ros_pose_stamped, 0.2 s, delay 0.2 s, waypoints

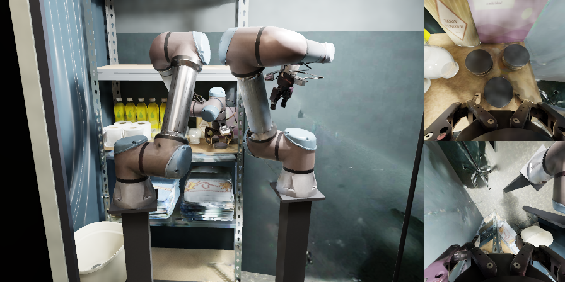R 351 -333 250, 19 17 -97, -65 76 1, 87. L 559 -97 23, 31 -9 -95, -28 -96 0, 87. Camera -1136 181 546, 95 -13 -28, -14 -99 0
right_pose: {position: {x: 0.3509, y: -0.3333, z: 0.2501}, orientation: {x: -0.341, y: 0.931, z: 0.049, w: 0.118}}
right_gripper: {position: 0.0868}
left_pose: {position: {x: 0.5595, y: -0.0968, z: 0.0225}, orientation: {x: 0.977, y: -0.139, z: 0.162, w: 0.025}}
left_gripper: {position: 0.0868}

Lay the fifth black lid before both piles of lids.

right_pose: {position: {x: 0.3508, y: -0.3333, z: 0.2499}, orientation: {x: -0.340, y: 0.931, z: 0.049, w: 0.118}}
right_gripper: {position: 0.0876}
left_pose: {position: {x: 0.4769, y: -0.0369, z: 0.0720}, orientation: {x: 0.958, y: -0.123, z: 0.258, w: 0.033}}
left_gripper: {position: 0.0876}
